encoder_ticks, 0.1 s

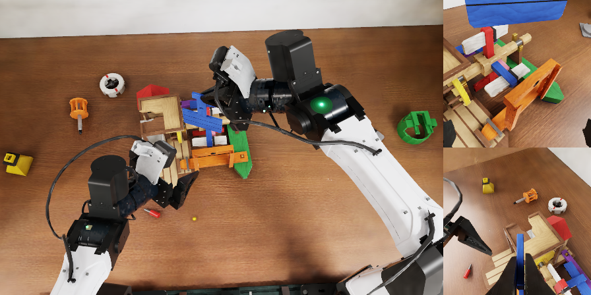R joints 26 94 87 -32 -39 -22, 358 41 320, 26 83 -50, 94 -34 -8, 5. L joints -10 56 26 -3 29 10, 283 112 178, 64 -61 -47, -64 -76 12, 95. Camera 19 32 914, 37 -2 -93, -4 -100 0
2343,3114,3038,1687,1605,1803,5,1931,2684,2344,2018,2377,2158,95

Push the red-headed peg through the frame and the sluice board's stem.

2328,3153,3072,1627,1548,1684,0,1912,2681,2322,2025,2352,2116,95
